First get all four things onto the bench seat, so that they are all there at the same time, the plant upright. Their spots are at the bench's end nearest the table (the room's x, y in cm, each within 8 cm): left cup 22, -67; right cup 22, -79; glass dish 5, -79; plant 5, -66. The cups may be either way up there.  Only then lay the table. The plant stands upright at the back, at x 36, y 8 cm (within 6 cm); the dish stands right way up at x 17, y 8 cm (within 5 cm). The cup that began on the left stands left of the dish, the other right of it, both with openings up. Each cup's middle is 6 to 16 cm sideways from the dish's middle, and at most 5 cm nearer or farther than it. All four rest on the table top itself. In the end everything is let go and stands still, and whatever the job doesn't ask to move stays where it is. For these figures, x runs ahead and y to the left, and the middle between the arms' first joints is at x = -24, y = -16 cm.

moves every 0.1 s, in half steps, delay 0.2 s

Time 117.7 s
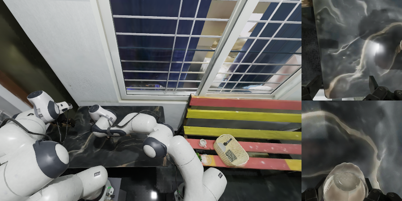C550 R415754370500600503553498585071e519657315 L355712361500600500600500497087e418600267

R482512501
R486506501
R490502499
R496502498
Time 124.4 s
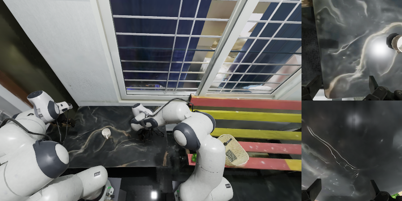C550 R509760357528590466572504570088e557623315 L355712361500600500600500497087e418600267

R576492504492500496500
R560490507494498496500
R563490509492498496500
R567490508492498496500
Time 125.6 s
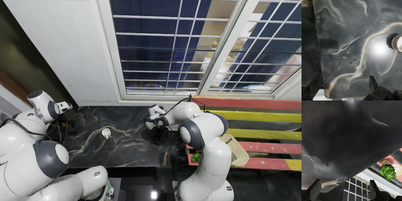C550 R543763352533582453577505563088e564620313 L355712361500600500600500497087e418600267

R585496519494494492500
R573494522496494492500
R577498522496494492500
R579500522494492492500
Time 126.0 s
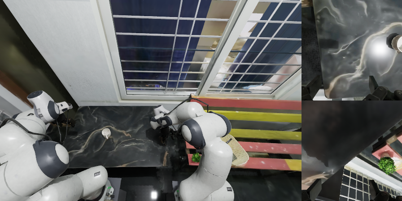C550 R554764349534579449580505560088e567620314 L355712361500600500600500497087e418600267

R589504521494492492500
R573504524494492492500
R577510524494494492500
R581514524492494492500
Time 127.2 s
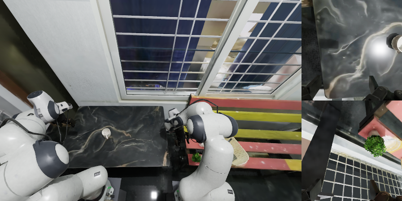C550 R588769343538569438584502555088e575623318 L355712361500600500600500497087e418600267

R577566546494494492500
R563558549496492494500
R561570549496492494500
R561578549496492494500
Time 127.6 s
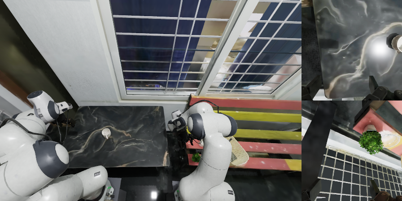C550 R599775341539565435585502553088e578628323 L355712361500600500600500497087e418600267

R565588549496492494500
R557576549498492494500
R557584549498492494500
R555590549498492494500
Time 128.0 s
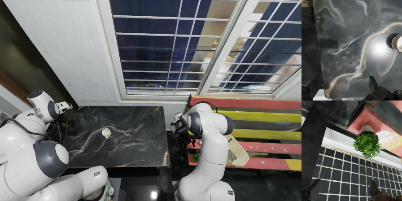C550 R605784340539562432586502552088e580636329 L355712361500600500600500497087e418600267

R557598549498492494500
R551586547500492494500
R545586548500490494500
R541582548500490494500
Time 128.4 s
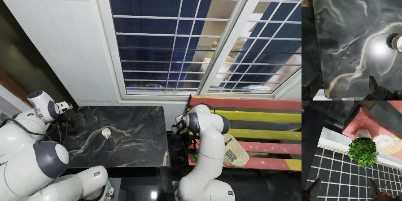C550 R609793340539561431586502551088e582644333 L355712361500600500600500497087e418600267

R537576550500490494500
R535570550502490494500
R535562548502490494500
R533552546502490494500
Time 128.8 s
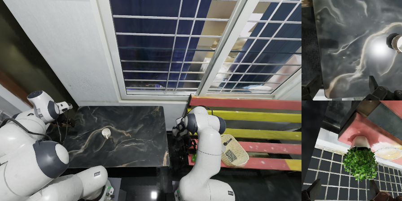C550 R612803340539559430586503550088e583653337 L355712361500600500600500497087e418600267

R531544546502490494500
R529540547504490494500
R526538545504490494500
R526538543504490494500
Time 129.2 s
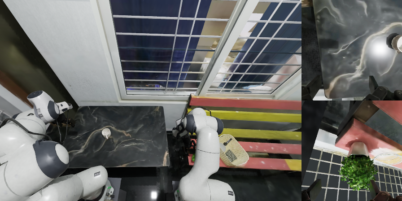C550 R613808340539559429587503550088e584658339 L355712361500600500600500497087e418600267

R526538543504490494500
R526538543504490494500
R526532543504490494500
R526528543504490494500
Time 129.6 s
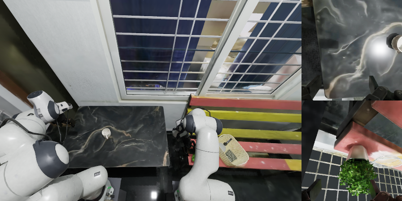C550 R614811340539559429587503550088e584661340 L355712361500600500600500497087e418600267

R524522543504490494500
R524520543504490494500
R524518543504490494500
R524518541504490494500
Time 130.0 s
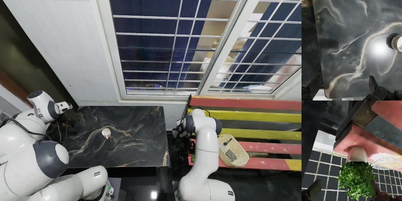C550 R614812340539559429587503550088e584662340 L355712361500600500600500497087e418600267

R520518537504492496500
R514514531502494496500
R507506524e486514505
R503500516
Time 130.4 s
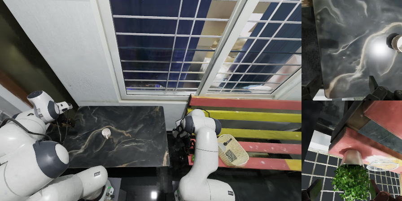C550 R616814343542559431585501553088e584664341 L355712361500600500600500497087e418600267

R500492508
R496490502
R496490496
R496490494
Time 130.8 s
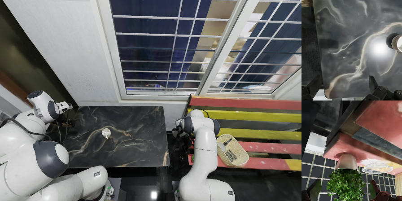C550 R618815346544559432584499554088e583666341 L355712361500600500600500497087e418600267

R496492494
R496494494
R496494494
R496496496
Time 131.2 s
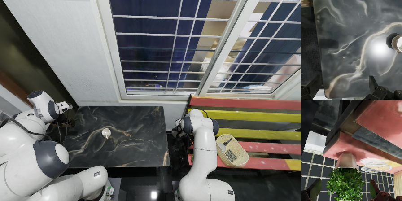C550 R618815346545558432584499555088e582666341 L355712361500600500600500497087e418600267

R496496496
R498494498
R498494498
R500496498
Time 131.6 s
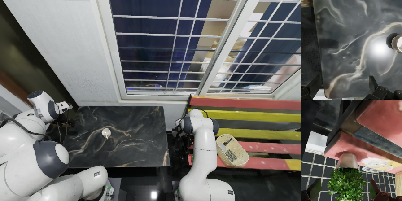C550 R617815346544558432584499554088e582666341 L355712361500600500600500497087e418600267

R500498496
R500498494
R500500494
hold
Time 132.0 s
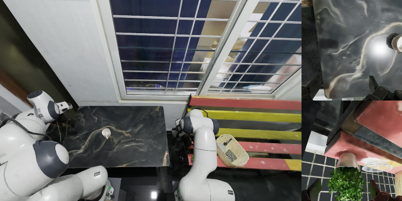C550 R617814346544558432584500554088e582666341 L355712361500600500600500497087e418600267

hold
hold
hold
hold
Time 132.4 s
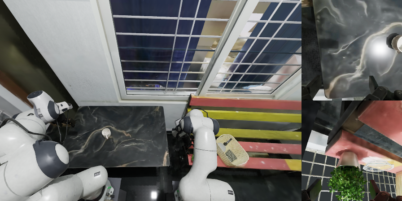C550 R617814345544558431584500554088e582666341 L355712361500600500600500497087e418600267

R504508496
R509514487
R519526473
R526536463
R532546456
R532550456
R526546467
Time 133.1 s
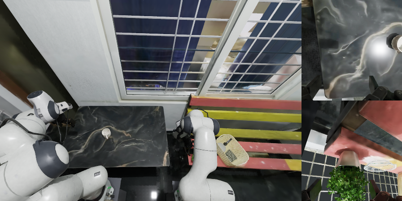C550 R620816341543558431585501553088e583666341 L355712361500600500600500497087e418600267

R525544475
R523540481
R521538485
R519536485
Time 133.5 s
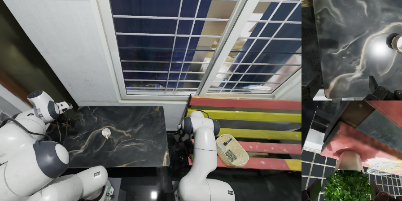C550 R622820335542558430585502553088e584668341 L355712361500600500600500497087e418600267

R517532487
R517532489
R517530489
R517532489
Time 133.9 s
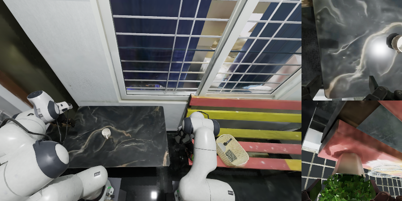C550 R624822333542558430585502553088e585669342 L355712361500600500600500497087e418600267

R518530491
R514528495
R512524497
R510522501
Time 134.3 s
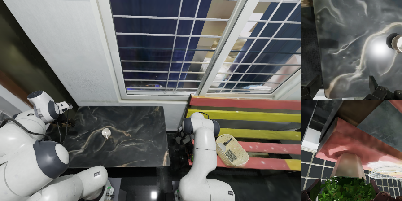C550 R625823331542558430585502553088e585670342 L355712361500600500600500497087e418600267

R510520501
R510520501
R506520500
R502516500502500500460
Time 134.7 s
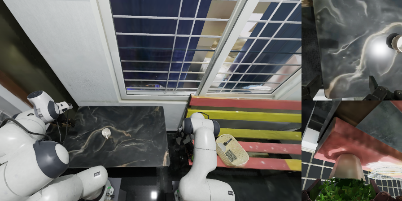C550 R626824331543558431584501554088e586671342 L355712361500600500600500497087e418600267

R498510504502500500460
R496504506500500500460
R497502510500500500460
R497500510500500500460
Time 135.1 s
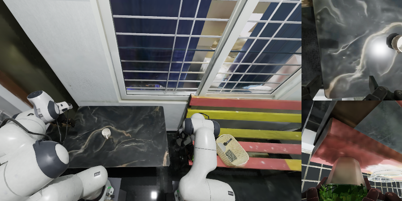C550 R627826330544559432584500554067e587672342 L355712361500600500600500497087e418600267

R497500510500500500460
R498500508500500500460
R498500504
hold
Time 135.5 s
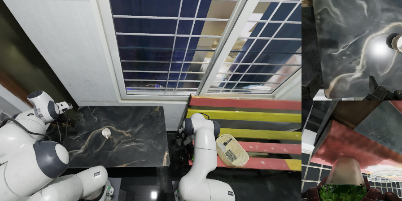C550 R626826331544559432584500554067e587672342 L355712361500600500600500497087e418600267

hold
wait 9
R500484498
R500466498
R492424502500504500490
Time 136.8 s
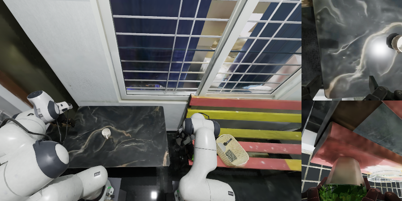C550 R626826331544559432584500554067e587672342 L355712361500600500600500497087e418600267

R484382505
R463346512500512502490
R462364506500510502490
R444356505502516504490
R422362506500522506490
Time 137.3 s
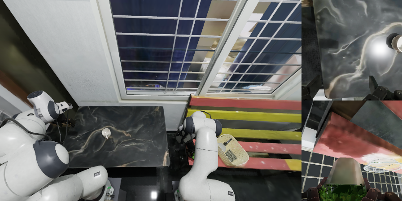C550 R625814335544557431585498553067e586663340 L355712361500600500600500497087e418600267

R402360509500528506490
R385362520500532506490
R375366529500534506490
R370374533502536504490
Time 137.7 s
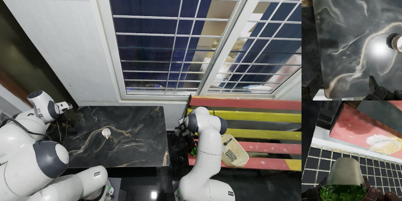C550 R616799339537558427590498545067e585651336 L355712361500600500600500497087e418600267

R368382537502538504490
R364392543502538502490
R362400549500538502490
R374416545500534502490
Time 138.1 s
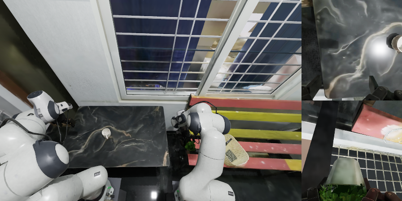C550 R596780345521558422597499526067e582641332 L355712361500600500600500497087e418600267

R386428542500530502490
R396438536500528502490
R419452524500522502490
R419450524500522502490
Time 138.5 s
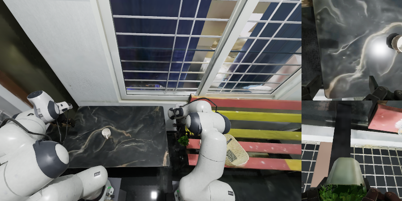C550 R582771352511558420599499512067e580638330 L355712361500600500600500497087e418600267

R413448527500522504490
R404440531500524504490
R415448529500520504490
R413448529502520502490
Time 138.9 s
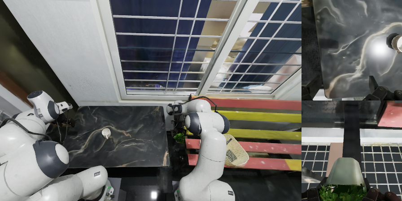C550 R571765356501558419600499500067e579638330 L355712361500600500600500497087e418600267

R408450531502522502490
R398448534500526502490
R413454527500520504490
R411460529500520504490
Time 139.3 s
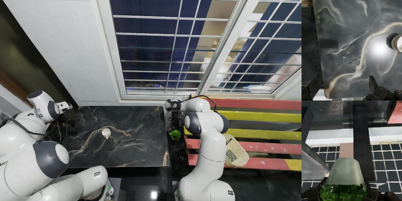C550 R561760361493559419599498490067e578638330 L355712361500600500600500497087e418600267

R406466531500524504490
R394470536500526504490
R410476531500522504490
R406482533498522504490
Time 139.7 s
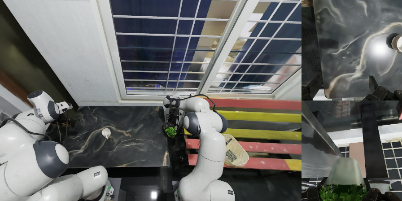C550 R552756365485559421598498481067e577638330 L355712361500600500600500497087e418600267

R400488535498524504490
R390490540498526504490
R406494535500522504490
R402494539500522504490
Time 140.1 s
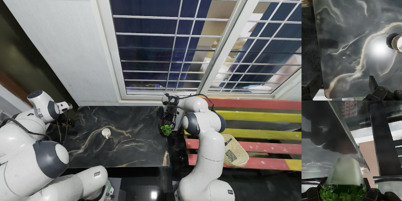C550 R541754369477559423595498470067e575639331 L355712361500600500600500497087e418600267

R396496544502524504490
R386494548502528504490
R402496541502522504490
R402496541502522504490
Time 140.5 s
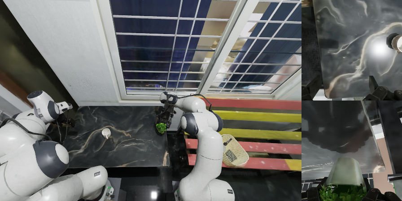C550 R530753374469559425592498460067e574641332 L355712361500600500600500497087e418600267

R396496544502524504490
R386494548502528504490
R402494541502524504490
R402494541502524504490
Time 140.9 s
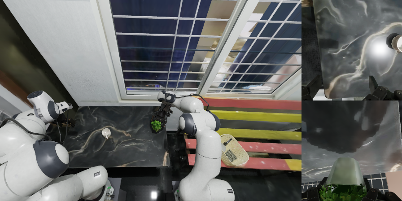C550 R517753380460559430586498449067e572643333 L355712361500600500600500497087e418600267

R398494544502526504490
R388492548502528504490
R402492539502522504490
R400492539502522504490
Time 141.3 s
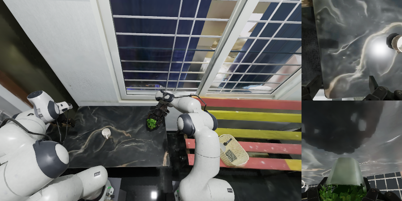C550 R506753385452559435579498439067e570645334 L355712361500600500600500497087e418600267

R396492542502526504490
R386492548502528504490
R404492539500524504490
R402492539500524504490
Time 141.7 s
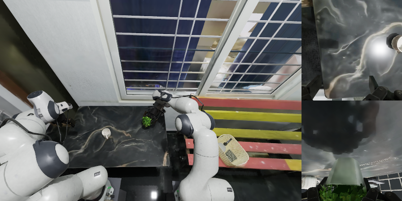C550 R495752390445559441572498431067e567647335 L355712361500600500600500497087e418600267

R396492544500526504490
R388492548502528506490
R404492539502522504490
R400492539502524504490e456512498
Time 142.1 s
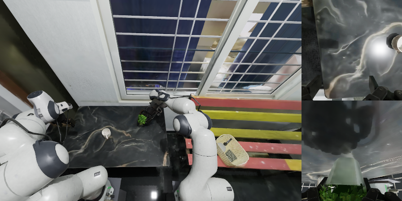C550 R484752396439559448564498423067e564648335 L355712361500600500600500497087e418600267

R396490542502526504490
R390490546502528504490
R408494539502522502490
R408494539502522502490
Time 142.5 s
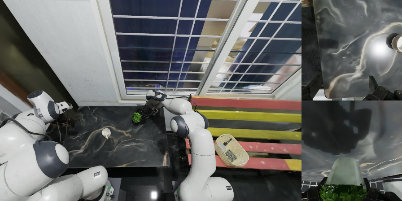C550 R473751400433559454556499417067e561650335 L355712361500600500600500497087e418600267

R402492543502526502490
R395492550502528502490
R408492539502524504490
R402492539502524504490
